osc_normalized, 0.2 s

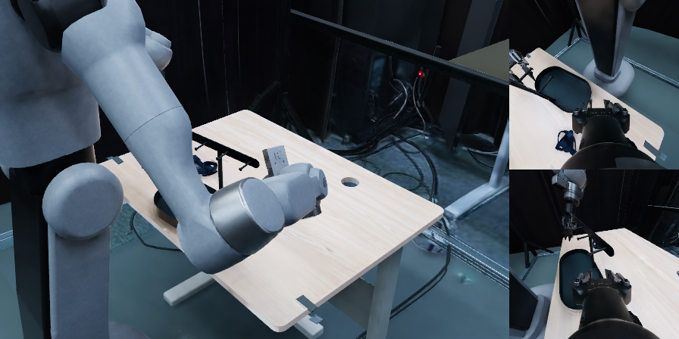R 389 -85 87, 20 81 -55, 97 -26 -4, 39. L 288 178 87, -35 -36 -87, -60 79 -8, 36. Camera -279 -893 816, 56 64 -53, 75 -66 0

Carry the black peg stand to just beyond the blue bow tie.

[-0.005, -0.065, 0.022, -0.049, 0.010, -0.136, 0.22, -0.079, 0.101, 0.039, 0.112, -0.172, -0.069, 0.28]
